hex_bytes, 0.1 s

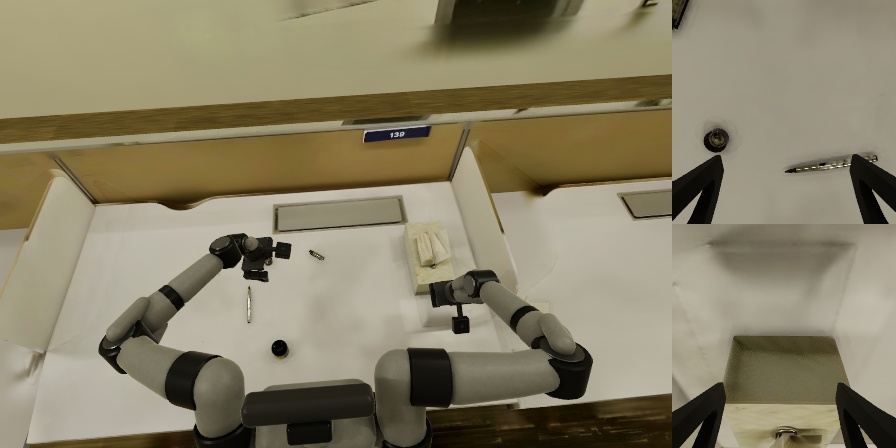R 301 1068 455, -3 95 30, -99 0 -10, 69. L -229 1035 537, 23 97 -1, -5 1 -100, 81. Camera 1180, -2 83 56, 100 2 0

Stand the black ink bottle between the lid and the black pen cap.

80080080080080080039D8639328A579F823939178
